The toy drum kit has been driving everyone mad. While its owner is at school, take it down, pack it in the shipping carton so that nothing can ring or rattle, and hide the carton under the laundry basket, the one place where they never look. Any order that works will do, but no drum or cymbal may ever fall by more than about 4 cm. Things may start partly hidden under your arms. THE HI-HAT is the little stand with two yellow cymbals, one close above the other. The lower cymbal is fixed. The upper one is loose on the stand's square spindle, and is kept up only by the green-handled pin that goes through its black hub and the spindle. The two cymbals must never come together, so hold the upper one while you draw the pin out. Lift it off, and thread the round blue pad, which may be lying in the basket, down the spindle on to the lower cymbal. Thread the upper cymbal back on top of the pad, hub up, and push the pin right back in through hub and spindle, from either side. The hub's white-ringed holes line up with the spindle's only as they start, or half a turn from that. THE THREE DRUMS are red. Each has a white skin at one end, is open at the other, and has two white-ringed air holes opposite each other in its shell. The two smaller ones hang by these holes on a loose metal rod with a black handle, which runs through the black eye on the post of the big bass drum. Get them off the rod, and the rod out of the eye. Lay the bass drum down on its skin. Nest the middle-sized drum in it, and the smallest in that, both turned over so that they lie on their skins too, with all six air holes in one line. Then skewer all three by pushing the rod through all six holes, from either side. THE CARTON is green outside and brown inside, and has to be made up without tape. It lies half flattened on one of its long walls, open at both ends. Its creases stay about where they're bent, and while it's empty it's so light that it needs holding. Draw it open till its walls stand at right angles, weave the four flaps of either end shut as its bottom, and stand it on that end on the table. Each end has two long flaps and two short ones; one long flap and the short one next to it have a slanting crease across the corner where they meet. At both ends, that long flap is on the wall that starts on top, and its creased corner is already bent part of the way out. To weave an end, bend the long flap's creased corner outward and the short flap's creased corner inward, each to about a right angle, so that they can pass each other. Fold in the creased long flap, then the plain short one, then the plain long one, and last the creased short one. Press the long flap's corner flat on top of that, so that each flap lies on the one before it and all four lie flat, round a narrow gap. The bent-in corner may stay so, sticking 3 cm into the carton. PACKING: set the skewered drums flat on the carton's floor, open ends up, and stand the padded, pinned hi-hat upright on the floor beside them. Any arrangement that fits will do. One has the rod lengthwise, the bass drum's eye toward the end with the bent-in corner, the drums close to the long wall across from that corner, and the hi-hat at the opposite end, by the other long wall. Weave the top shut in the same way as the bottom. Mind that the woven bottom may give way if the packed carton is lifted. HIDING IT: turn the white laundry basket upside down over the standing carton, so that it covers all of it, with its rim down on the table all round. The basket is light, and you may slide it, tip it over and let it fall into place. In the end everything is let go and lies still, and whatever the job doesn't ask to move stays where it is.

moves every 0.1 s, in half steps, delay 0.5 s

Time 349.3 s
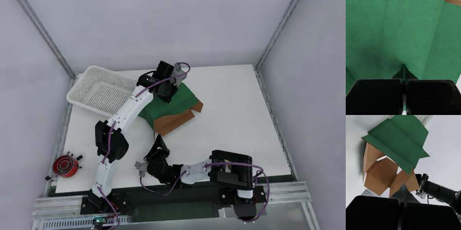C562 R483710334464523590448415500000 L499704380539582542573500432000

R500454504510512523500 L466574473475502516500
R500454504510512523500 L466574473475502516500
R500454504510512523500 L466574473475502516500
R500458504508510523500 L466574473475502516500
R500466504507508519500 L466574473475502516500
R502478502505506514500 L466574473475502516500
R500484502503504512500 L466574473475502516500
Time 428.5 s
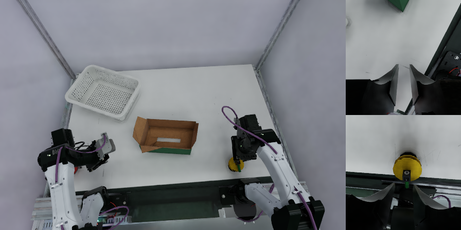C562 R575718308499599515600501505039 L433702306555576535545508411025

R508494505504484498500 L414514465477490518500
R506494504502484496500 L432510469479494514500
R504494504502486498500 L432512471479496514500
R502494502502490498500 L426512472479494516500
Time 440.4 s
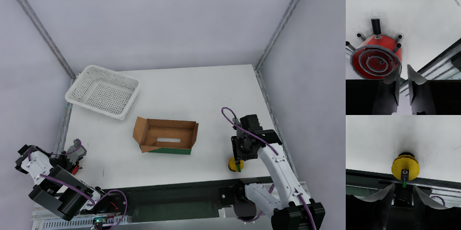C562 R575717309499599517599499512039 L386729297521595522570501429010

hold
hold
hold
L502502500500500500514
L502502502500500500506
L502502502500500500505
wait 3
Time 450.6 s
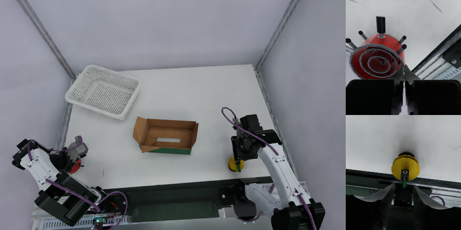C562 R575717309499599517599499512039 L392718300523595521563502422005

L606402524512514499497
L599416522510510499497
L591426521510508499497
L575438520508504499497
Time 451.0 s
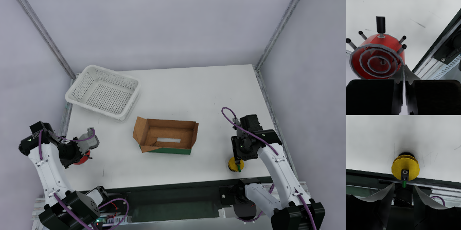C562 R575717309499599517599499512039 L407703305525595519550505414005

L571448521506504500497
L572452526508506501497
L570454525510508503497
L574456528510508501497
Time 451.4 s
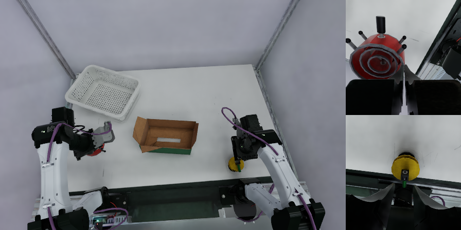C562 R575717309499599517599499512039 L424691309529594518537506407005

L576456534512508501497
L574460534512508501497
L579464536514510501497
L583466536514512499497
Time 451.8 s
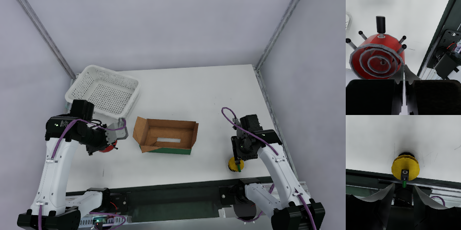C562 R575717309499599517599499512039 L437687311533594513529503404005

L581466536516512499497
L587468539516514497497
L589470537518514497497
L585472537518514497497
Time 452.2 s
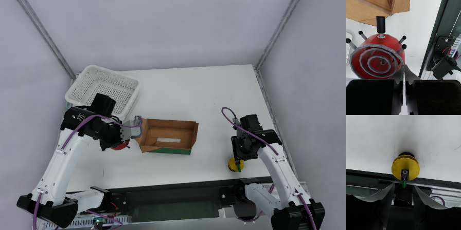C562 R575717309499599517599499512039 L449685313533594506520499402005

L590474535518516495497
L592474535519516493497
L590474535519516493497
L586478533519516491497
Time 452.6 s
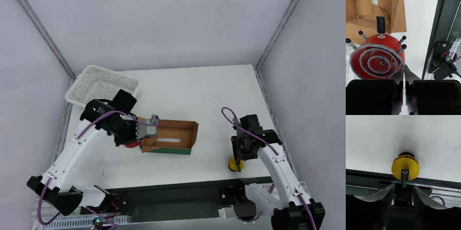C562 R575717309499599517599499512039 L462684315532595500509497400005

L574480532519512493497
L562480529519510493497
L552476526519508491497
L542480525519506493497
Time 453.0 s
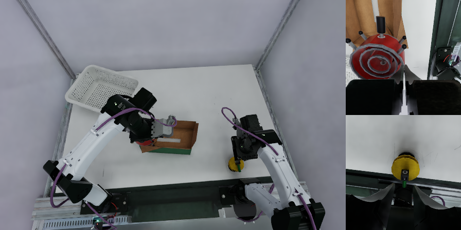C562 R575717309499599517599499512039 L475686317531595496499496400005

L534482523517504493497
L530482522517504493497
L528482524517504493497
L526480522517504493497
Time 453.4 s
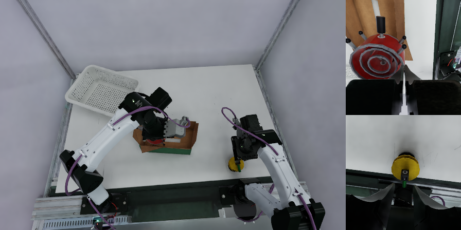C562 R575717309499599517599499512039 L485688320530595493491495401005

L524480522517502493497
L524482522514502495497
L523480520517502493497
L521476520517502493497
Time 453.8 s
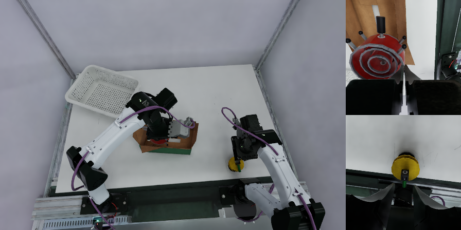C562 R575717309499599517599499512039 L488690320528595491489494401005

L517472515517502493497
L515470515517502493497
L515470515517502493497
L515470515517502493497
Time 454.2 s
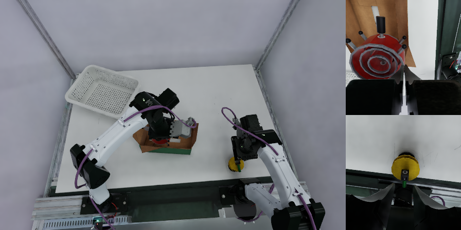C562 R575717309499599517599499512039 L489692321527596490489493401005

L515470515517502493497
L515468515517502493497
L513472513515502493497
L507482509510502495497
L504488506508500497497
L502490506508500497497
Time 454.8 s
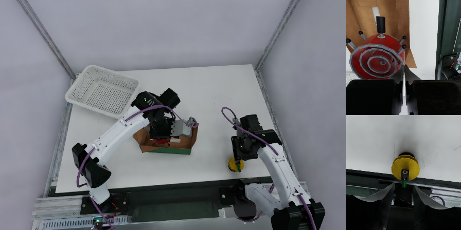C562 R575717309499599517599499512039 L489693322527596490489493401005

L502490506508500497497
L504490504506500496497
L502490504506500496497
L502490502506500496497
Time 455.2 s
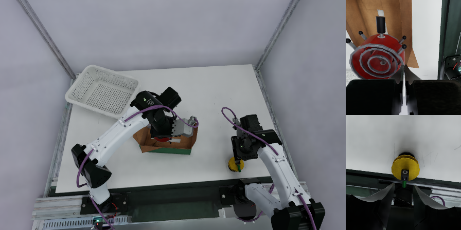C562 R575717309499599517599499512039 L491691323529596494488497401005

L502490502506500496497
L502490504506500496497
L502490502506500496497
L502490502506500496497
L502490502506500498497
L502490502506500498497
L502490502506500498497
L502490502506500496497
L502490504506500496497
L500490502
L500490502
L500490502
L498498504504496496497
L498506504504490496497
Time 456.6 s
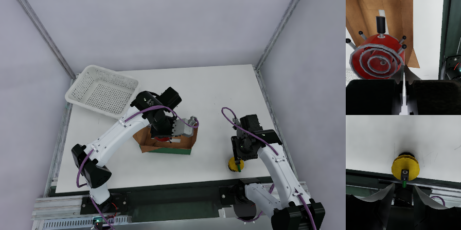C562 R575717309499599517599499512039 L491691323529596495488498401005

L496526506504486496497
L493544508504482496497
L493554508506484494497
L497558514509488493497
L502558520511490491497
L506558527511492489497
L508556531511494491497
L505554535511494491497
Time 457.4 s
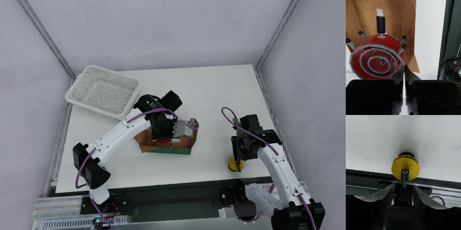C562 R575717309499599517599499512039 L491698323527596494492496400005

L505548540511496491497
L505550544509496493497
L505552542506496494497
L503554538
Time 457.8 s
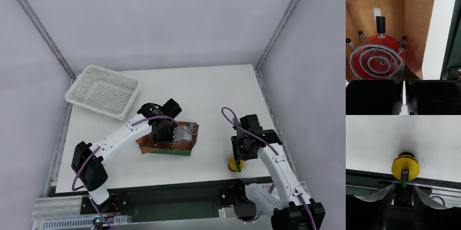C562 R575717309499599517599499512039 L491709323527596494494496400005

L500544526
L496538520
L497530516
L495530514
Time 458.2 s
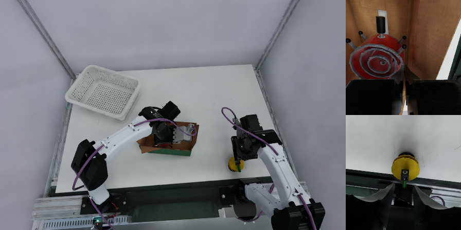C562 R575717309499599517599499512039 L492716327530595498496499400005

L493526512
L493526510
L493528508
L491528507
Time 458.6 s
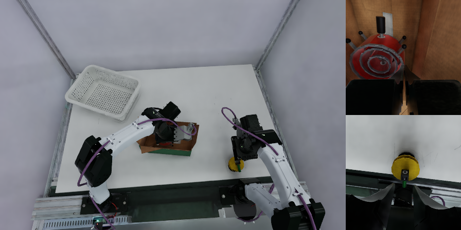C562 R575717309499599517599499512039 L493722330530595499497500400005

L492530505
L492526505
L491520507
L491516507
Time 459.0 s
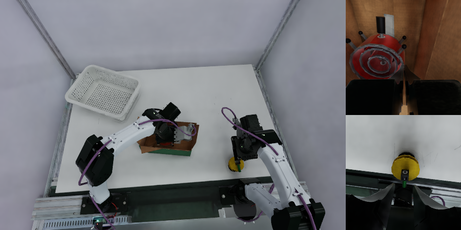C562 R575717309499599517599499512039 L493724331531595500497501400005

L492514505
L490514505
L490514505
L490514503
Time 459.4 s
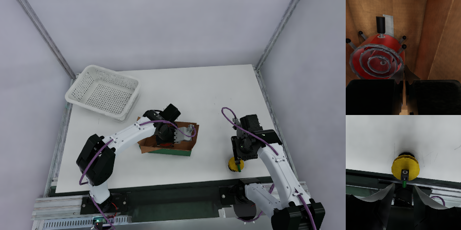C562 R575717309499599517599499512039 L493727331531595499497500400005

L490514503
L490514505
L490514503
L490514503
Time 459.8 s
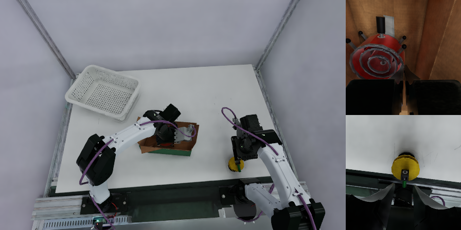C562 R575717309499599517599499512039 L494727331531595500497501400005

L490514503
L490514503
L490514503
L490510503
L494506504
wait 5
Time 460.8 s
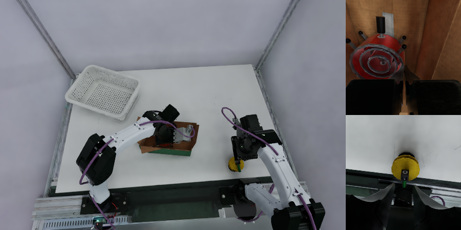C562 R575717309499599517599499512039 L492728331531595500497501400005

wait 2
R500504500
R500508500 L502502500
R500514500 L502504500
R500522500 L502508500
R500530500 L500508498
R500534502 L500506498
R500534504 L500502498500500500514
R500534506 L500502498498500500506
R500530506 L500502500498500500508
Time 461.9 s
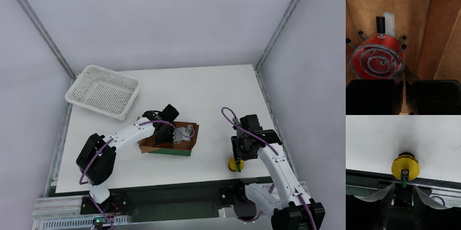C562 R575718309499599516599499512039 L492729332531595500496501400005

R500528506
R500522506 L498502496
R500518506 L498502494
R500512504 L498496494
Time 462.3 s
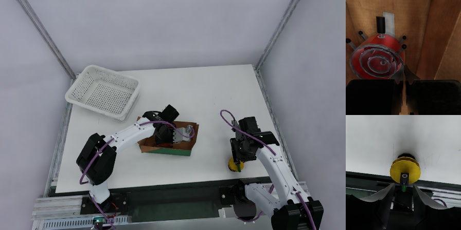C562 R575722308499599515599499512039 L492729332531595500496501400009

R500510504 L498490494
R500510502 L498472494
R500510500 L498454494
R500510498 L498426494
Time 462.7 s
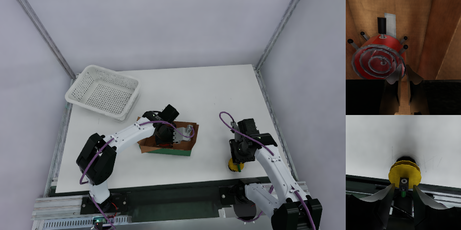C562 R575725308499599516599499512039 L492729332531595501496502400012

R500510498 L498402494
R500508498 L495412492
R500508498 L491406485
R500508498 L485402481
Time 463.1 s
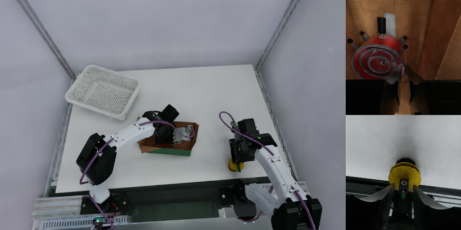C562 R575725309499599517599499512039 L492729332531595500496501400012

R500508498 L486386479
R500508498 L487408481
R500508498 L476416476496502504500
R500508500 L464420469493502508500
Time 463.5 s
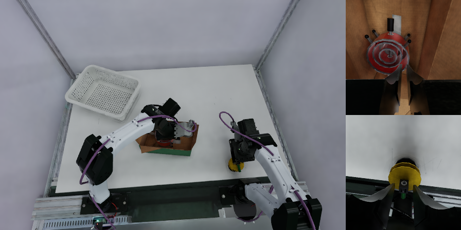C562 R575726309499599517599499512039 L494719334532595501496502400012

R500504500 L466420473496502506500
L446430476502504504500
L418452472503506508500
L418466472503506508500
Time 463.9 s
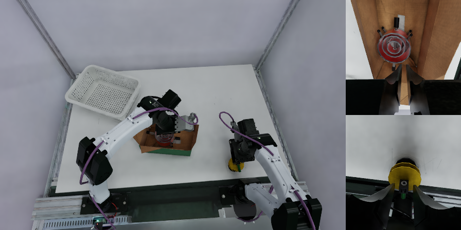C562 R575726309499599517599499512039 L494706335533594502496504400012

L408472471507506509500
L406482473509508509500
L394496472511510511500
L419494484509508509500
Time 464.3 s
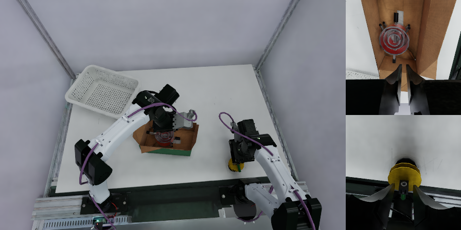C562 R575726309499599517599499512039 L491698334533595502495504400012

L423490488513510509500
L423490490513512509500
L405500483513512511500
L421494486511508509500
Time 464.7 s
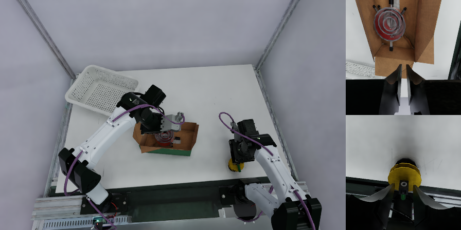C562 R575726309499599517599499512039 L479695331531595504492507401012

L423494486514510507494
L423498486513512509494
L409508483511512511500
L429502487509510509500
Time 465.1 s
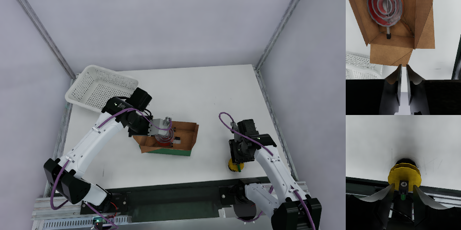C562 R575726309499599517599499512039 L467695329529595507488511401012

L441506489509512509496
L451514488507512509500
L449522486503510508500
L451518488504508506500
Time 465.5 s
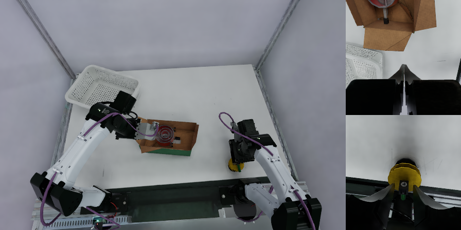C562 R575726309499599517599499512039 L455695328528595513485517403004

L463510491506508506500
L477508490504508504500
L483508489502506504500
L485510489
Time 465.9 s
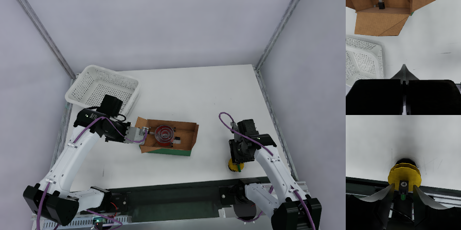C562 R575726309499599517599499512039 L446696327526595516481521404000

L483512489
L483512489500502502500
L483512489
L485510487
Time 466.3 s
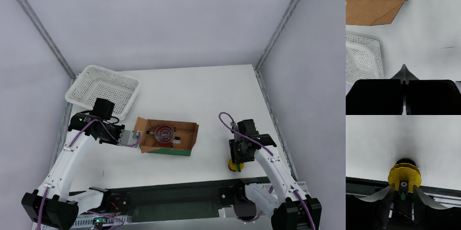C562 R575726309499599517599499512039 L440698327525595518478524405000

L491506487
L497504488
L501502488
L501502488
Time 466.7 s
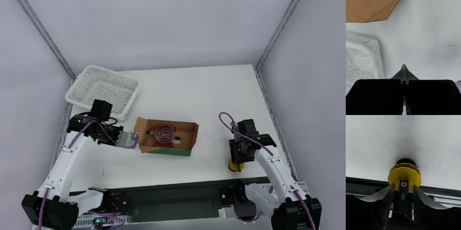C562 R575726309499599517599499512039 L438700327524595519477524406000

L501502488
L501502486
L501502486
L499502486
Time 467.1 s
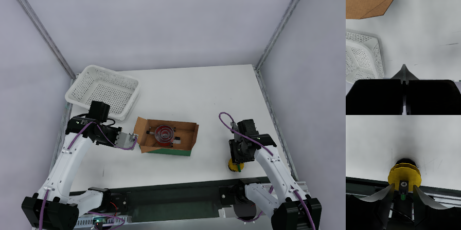C562 R575726309499599517599499512039 L437701327523595520476525406000

L499502486
L501502486
L501502486
L501502486
L501502486
L501502486
L501502486
L501502486
L501502488
L501502490
L501502492
L501502492
L500502494
L500502494
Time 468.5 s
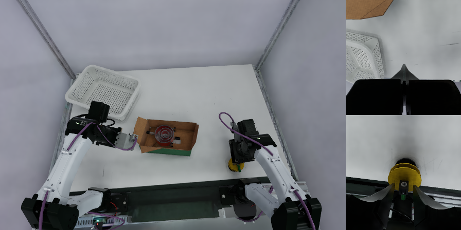C562 R575726309499599517599499512039 L437701326524595520476526406000

L500502496
L500502496
L500502496
R500500500500500500462 L500502496
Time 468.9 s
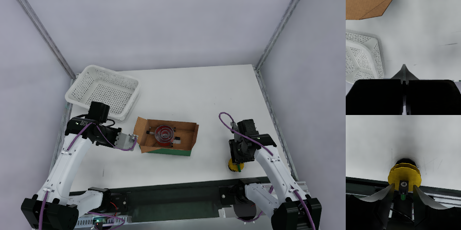C562 R575726309499599517599499512039 L437701326524595519476525406000

R500500500500500500462
R500500500500500500474
R500500500500500500484
R500500500500500500484
R500500502500500500484
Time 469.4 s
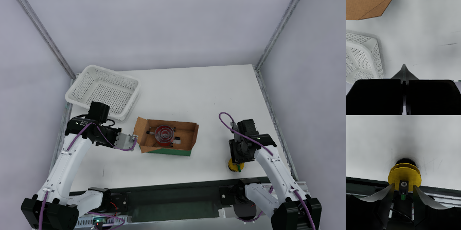C562 R575726309499599517599499512033 L437701326524595519476525406000

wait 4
R500490502
R500480500
R498458504500498500490
R493438508502496502490
R480414523504488502490
R467402534508480503490
R450398544510472503490
R442400550510466503490
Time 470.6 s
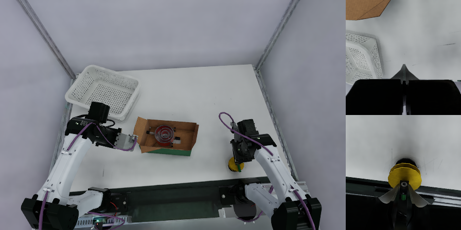C562 R575726309499599516599500512017 L437701325524595518476524406000

R440400554512464503490
R439400558512462503490
R441400558514462501490
R441398558514460501490
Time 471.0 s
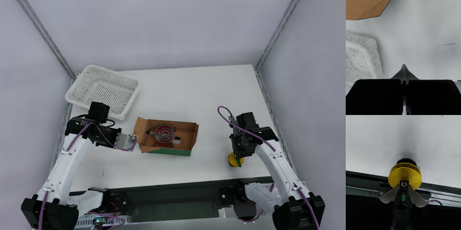C562 R572716313497598518598500518017 L437701325524595518476524406000

R442398556514458501490
R442398556514456503490
R442398554514456503490
R442400550514454503490
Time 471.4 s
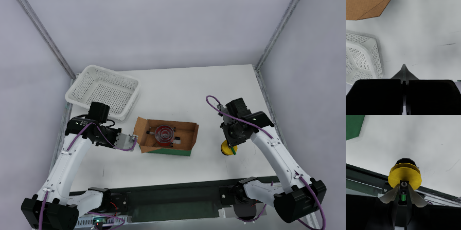C562 R562703323492597522593499536017 L437701325524595518476524406000

R439414535514452503490
R438426519512450501490
R434450493510446501490
R430466477508444501490
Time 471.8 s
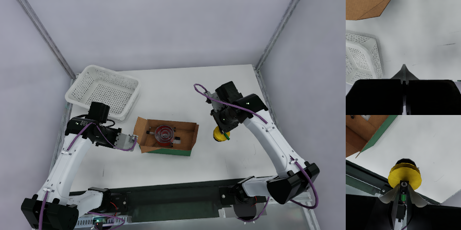C562 R552690334487596526585497553017 L437701325524595518476524406000

R426478466510444503490
R425480464510444503490
R422480470512444505490
R420480474514444507490
